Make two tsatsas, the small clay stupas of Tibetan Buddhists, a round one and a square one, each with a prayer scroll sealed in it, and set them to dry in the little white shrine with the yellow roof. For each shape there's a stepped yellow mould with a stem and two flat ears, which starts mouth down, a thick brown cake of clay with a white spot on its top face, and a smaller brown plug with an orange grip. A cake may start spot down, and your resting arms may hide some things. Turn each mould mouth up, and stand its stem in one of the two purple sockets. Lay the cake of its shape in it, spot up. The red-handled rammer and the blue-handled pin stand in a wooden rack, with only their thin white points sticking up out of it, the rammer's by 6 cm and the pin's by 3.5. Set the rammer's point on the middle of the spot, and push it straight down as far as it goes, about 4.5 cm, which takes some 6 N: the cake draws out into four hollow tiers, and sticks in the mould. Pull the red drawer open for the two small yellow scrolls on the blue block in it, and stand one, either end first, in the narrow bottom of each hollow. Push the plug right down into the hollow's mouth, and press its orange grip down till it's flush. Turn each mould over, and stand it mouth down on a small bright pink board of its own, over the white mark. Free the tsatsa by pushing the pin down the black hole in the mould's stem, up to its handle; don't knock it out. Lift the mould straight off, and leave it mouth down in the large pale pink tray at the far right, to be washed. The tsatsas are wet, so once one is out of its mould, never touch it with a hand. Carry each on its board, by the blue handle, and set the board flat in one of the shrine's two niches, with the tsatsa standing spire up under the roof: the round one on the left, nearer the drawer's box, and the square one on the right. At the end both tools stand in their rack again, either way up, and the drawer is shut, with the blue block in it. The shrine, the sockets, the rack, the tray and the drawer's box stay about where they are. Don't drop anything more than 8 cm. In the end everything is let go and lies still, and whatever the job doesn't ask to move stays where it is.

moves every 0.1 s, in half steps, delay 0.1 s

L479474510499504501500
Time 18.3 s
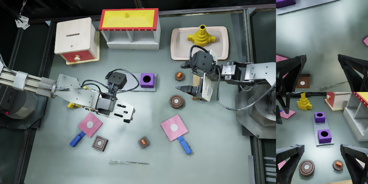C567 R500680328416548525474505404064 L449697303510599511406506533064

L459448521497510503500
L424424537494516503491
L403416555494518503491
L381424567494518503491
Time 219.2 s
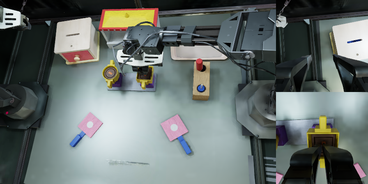C567 R471692339499600500401499514000 L365660380508590543401500517043

hold
R503504500
hold
R503504500
R503504500
R503504500
R496488501501500501500
R489472505503500506500
R490462504
R490456504
R490448504501502504500 L533496491496500501500
R494442503 L567492483491500503500
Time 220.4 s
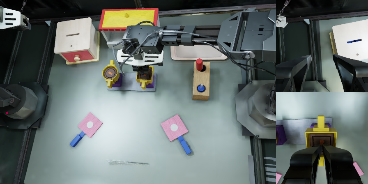C567 R472691339501600499401501514000 L366660380507590542401500515043

R494446503501502504500 L611490471487502501500
R493450501 L634490468486502503500
R499434496507488519500 L643496464486502503500
R504416490514476531500 L648498463486502503500
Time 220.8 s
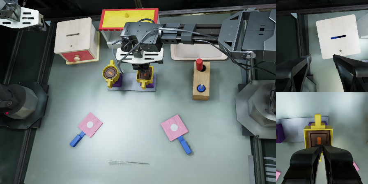C567 R473686338502600499401502512000 L388660374505594533401500515043

R519406476519460543500 L646502462487502501500
R529412464525448546500 L649504462486500500500
R538422455529442547500 L648506460486500500500
R540436453532440547500 L648506460486500500500
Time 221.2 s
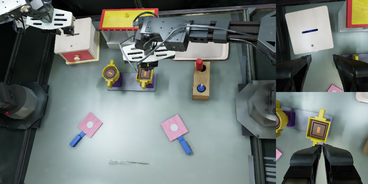C567 R479674334477597508404479482000 L414663367503597525401499515043

R543446453533440546500 L646510459486500500496
R542454454535442544500 L646510459484500498500
R542460454539444543500 L646512459484500498500
R540464453540444545500 L645514457484500498500
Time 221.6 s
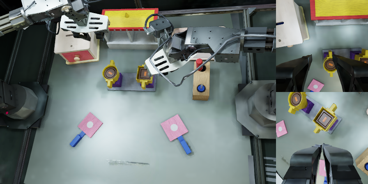C567 R488667326450586513425465443000 L440667361501599515401499515040

R539470451542446543500 L642518457484500498500
R539472454542448543500 L641524459483498497500
R539476454545452543500 L627538461483500497500
R538478455546454545500 L609550467483500497500
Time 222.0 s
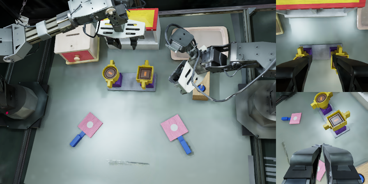C567 R496664318427567513457470415000 L465676354499600505401498515040

R535480455547456546500 L565552479490500496500
R535482458547458546500 L527546491496498496500
R525486465543466539500 L510514496499498493500
R517488472535474533500 L501498496
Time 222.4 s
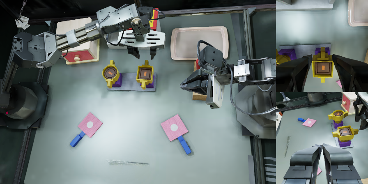C567 R503662311410542508487491401000 L473688352499600501401499515040

R507490482521484519500 L499484496
R502492490508492509500 L497478497
R496492496 L497478497
R494492497 L497478497
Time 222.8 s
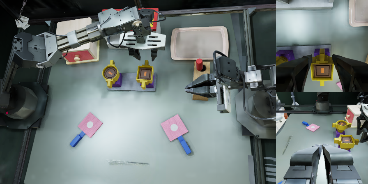C567 R505662310406535506494501400000 L473689351499600500401499515040

R494492497 L499476499
R494492500 L499474499
R494494500 L500480500
R496494501 L499488499
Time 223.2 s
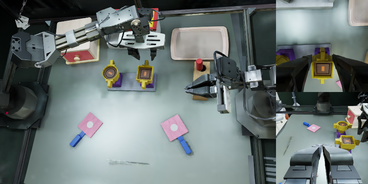C567 R505661309406534505495500400000 L473687351500600500401500514040

R497494500
R499496501
R499496501
R499492501
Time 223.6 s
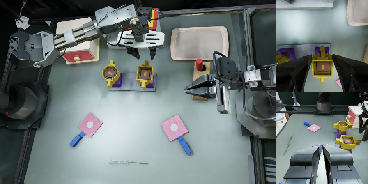C567 R504662309406534505495500400000 L473686351501600500401501514040

R499494501
hold
hold
hold
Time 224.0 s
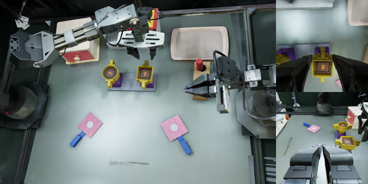C567 R504661309406534505494500400000 L473686351501600500401501514040

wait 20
L501508499500502500500
L501514501500504500500
L503528500
L501532501
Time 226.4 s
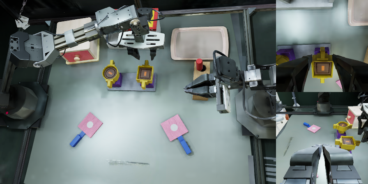C567 R504661309406534505494500400000 L473688351501600500401501515040

L500530500
L500524500
L501518501
L500520500
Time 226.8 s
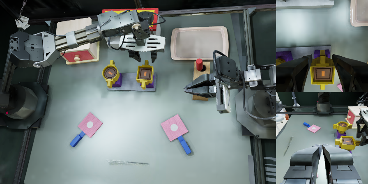C567 R504661309406534505494500400000 L473693351501600500401501515040

L500520500
L501514501
L501516501
L499516501
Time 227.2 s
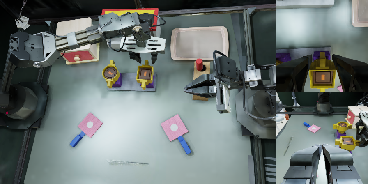C567 R504661309406534505494500400000 L473695351501600500401501515040

L499514499
L499510501
L501504501
L501504501
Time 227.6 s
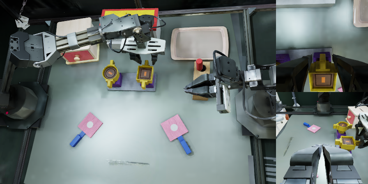C567 R504661309406534505494500400000 L473696351501600500401501515040

hold
L501502499500502500460
L501502501500502500460
L500502500500502500475
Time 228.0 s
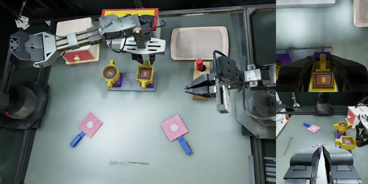C567 R504661309406534505494500400000 L473696351501600500401501516012

L501502499500500500489
L500502500500500500489
L500502500500500500489
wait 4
R479494501501500518522 L503494503
R458488502501500535522 L506486503500500497490
R432502504499500542539 L507482502
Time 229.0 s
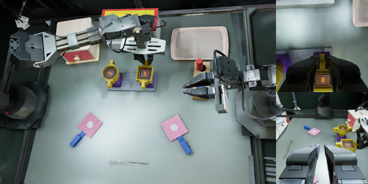C567 R500658309403524505495499400020 L473696351501600500401501516012

R448512506501502530526 L506486500
R440522507501504527514 L507484499
R460520505500502520500 L506486500
R443520502500500517500 L506484500
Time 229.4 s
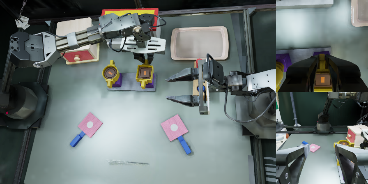C567 R489660311400506506494499400045 L473695351501600500401501516012

R425520503501500516500 L503480500
R419510503500502511500 L506474500
R429498502500500508500 L504472501
R459490498 L506466500
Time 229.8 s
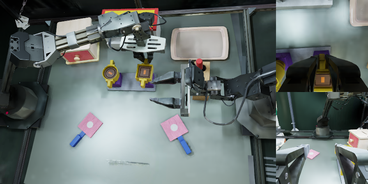C567 R476664312400501507493499400045 L473692351501600500401501516012

R485490495 L503466500
R499490496 L501462499
R501490496 L500460500500500500490
R501490496 L500458500
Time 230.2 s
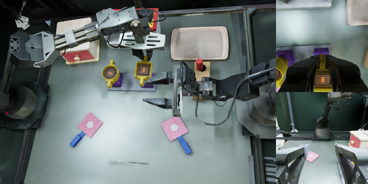C567 R474664312400501507493499400045 L473687351502600500401501516012

R503490497 L499462499
R501490496 L496452490503510489490
R503492497 L492438483506520477490
R503492497 L485418467512534461490
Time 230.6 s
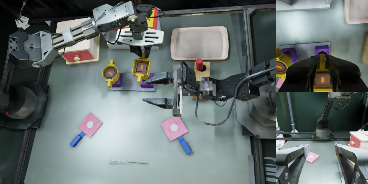C567 R474663311400500507493500400045 L472681351506600501402505521012

R501498499 L478412454515542452490
L475424449518546447490
L474436447519546445490
L471450450524542447490
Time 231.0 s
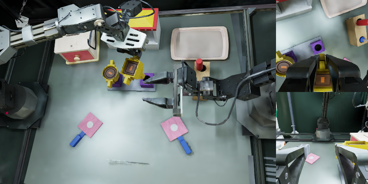C567 R474662311400499506494500400045 L468668343536593505418529549012

L471454450525542445490
L473460449528540445490
L474464450529538447490
L474470450532536447490
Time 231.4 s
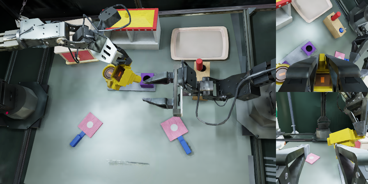C567 R474662311400499506494499400045 L463660334566575506447542574012

L474470447533536445490
L477478453531532451490
L479482459528526457490
L474484453535524450490
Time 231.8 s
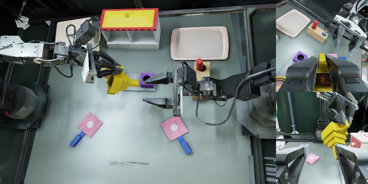C567 R474662311400499506494499400045 L458655326586550502477537590012

L468478441543528439490
L467478440548526437490
L470484446546522441490
L479494461536514454490
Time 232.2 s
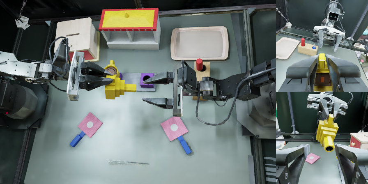C567 R474662311400499506494499400045 L453650316599516495503513599012

L484496471529508461490
L495508486516504479490
L500516492507502493490
L503518497
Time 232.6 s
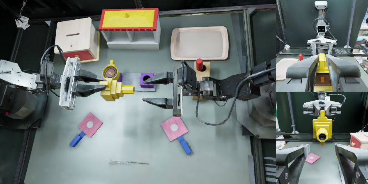C567 R474662311400499506494499400045 L450648312600498492508500600012

L504520499
L504520499
L504520499
L503514500
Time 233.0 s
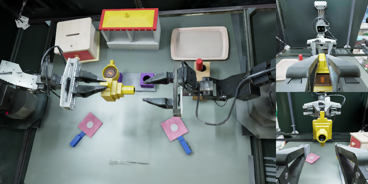C567 R474662311400499506494499400045 L450649312600499492508499600012

L503508500
L501504501
hold
hold
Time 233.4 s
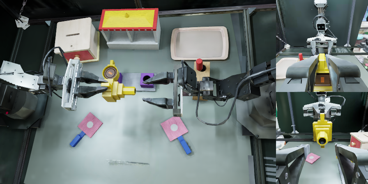C567 R474663311400499506494499400045 L451650312600500492508499600012

hold
R492498500
R486498503501500499500
R476498501
R466492505
R463490505
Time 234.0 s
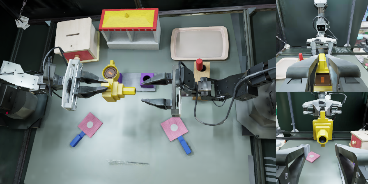C567 R471664311400501506494500400045 L451650312600500492508499600012

R463490505
R472488505
R474488505
R476488507
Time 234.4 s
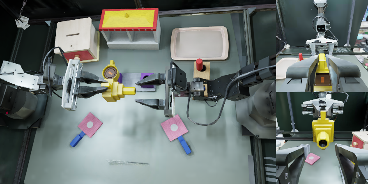C567 R467664311400501506494500400045 L451650312600500492508499600012

R476488507
R479488507
R479488507
R479488507
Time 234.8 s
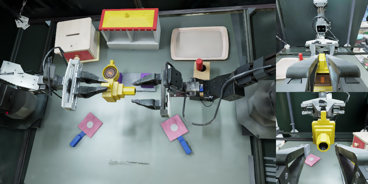C567 R464664311400501506494500400045 L451650312600500492508499600012

R483486505
R489488505
R491486506
R491488506
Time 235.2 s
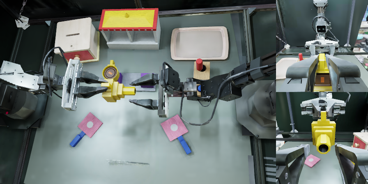C567 R463664311400502506494500400045 L451650312600500492508499600012

R493486507
R494488506
R496490504
R497492506
R499494504
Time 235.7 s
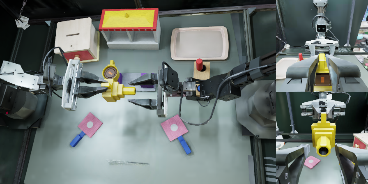C567 R462663311400501506494500400045 L451650312600500492508499600012

R500496503
hold
hold
hold
R500496500
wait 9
R500500500500500500467
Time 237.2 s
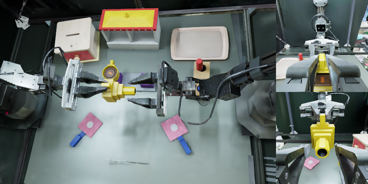C567 R462663312400500506494500400045 L451650312600500492508499600012

R501500499500500500467
R500498500501500501479
R500502497500500500489
R501502499500500500489
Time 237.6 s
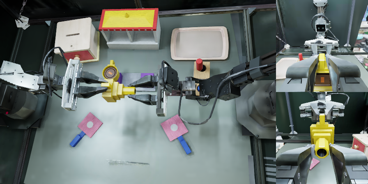C567 R462663312400500506494500400024 L451650312600500492508499600012

R501500499500500500489
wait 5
L500500500500500500518
L500498500500500500518
L500500500500500500514
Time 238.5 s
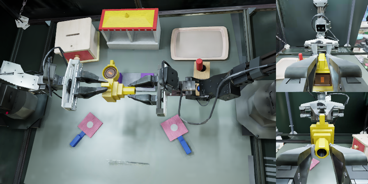C567 R462663312400500507493500400024 L451650312600500492508499600027

L500498500
hold
hold
hold
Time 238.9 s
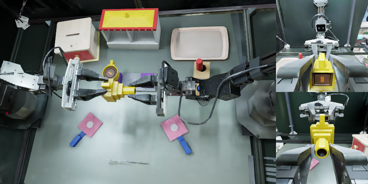C567 R462662312400500507493500400024 L451650312600500492508499600028

R517502497 L477502502
R534502498 L453500503
R544500491503498492490 L438502505
R544498485505496482490 L436506503
R549508470509490461490 L458510499
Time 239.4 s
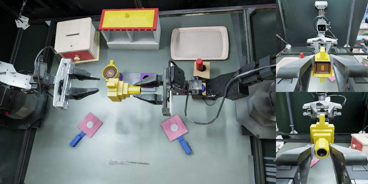C567 R468661311400503506494502400024 L442649313600498492508500600028

R553520460512486444490 L480510500
R559534452517480425490 L494512497
R560536447518478415490 L499512499
R549530456515480427490 L497512497
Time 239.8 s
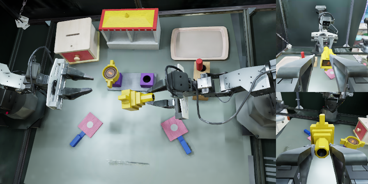C567 R479666304409542498508510401024 L440649313600498492508500600028

R539526471515484438490 L499512499
R532526475512484441490 L499508499
R530528474511482437490 L499506499
R530536471511482431490 L500506500
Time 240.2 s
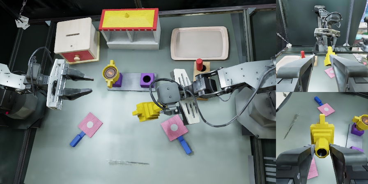C567 R487672299433574495523514404024 L439650313600499492508500600028

R529536472513482429490
R526540475513482429490
R524542479513482429490
R520548483513486429490
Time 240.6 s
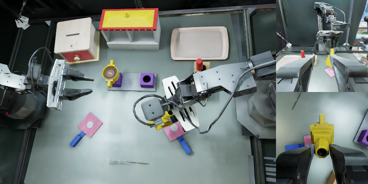C567 R492679295470595496538509408024 L439650313600499492508499600028

R516550485511488431490
R507558490506492455490
R501564496505496479490
R499544496502498493490
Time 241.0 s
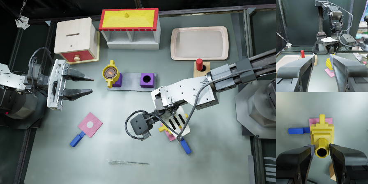C567 R494688294498600500544501410024 L440650313600499492508499600028

R501524499
R507512499
R507510499
R507508499
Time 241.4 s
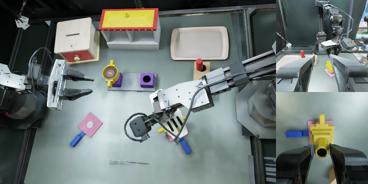C567 R493690294498600501544501410024 L440650313600499492508499600028

R508508500
R508506500
R506504500
hold
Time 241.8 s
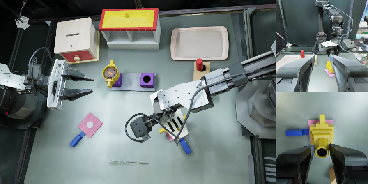C567 R494691294500600501544501410024 L440650313600499492508499600028

hold
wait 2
R499500499497498500490
R499502496
R499510496
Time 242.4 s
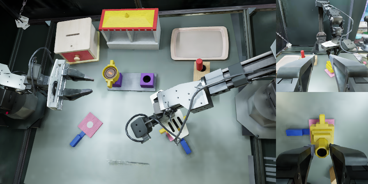C567 R494691293500600500545500411024 L440650313600499492508499600028

R497514500
R499512499
R499512501
R497514500
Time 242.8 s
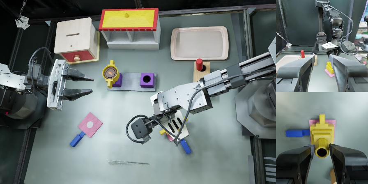C567 R494694293500600500545500411024 L440650313600499492508499600028

R499514501
R499512501
R499510499
R497510500
